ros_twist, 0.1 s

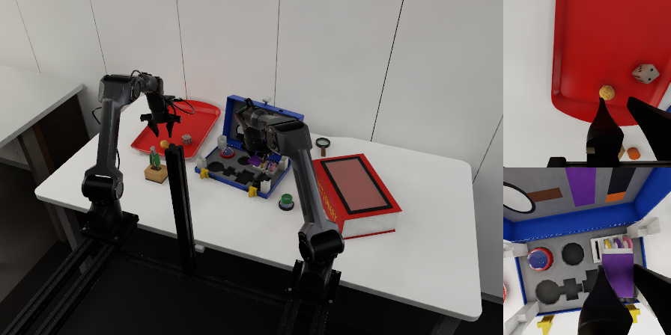R 419 -13 83, 32 -10 -94, -32 -95 -1, 42. L 454 369 72, 11 2 -99, 25 -97 0, 42. Camera -697 -347 991, 74 24 -63, 31 -95 1

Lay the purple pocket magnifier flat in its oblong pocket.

right_twist: {linear: {x: -0.063, y: 0.038, z: -0.115}, angular: {x: -0.03, y: 0.06, z: 0.17}}
right_gripper: {position: 0.030}
left_twist: {linear: {x: 0.000, y: 0.000, z: 0.000}, angular: {x: 0.00, y: 0.00, z: 0.00}}
left_gripper: {position: 0.041}
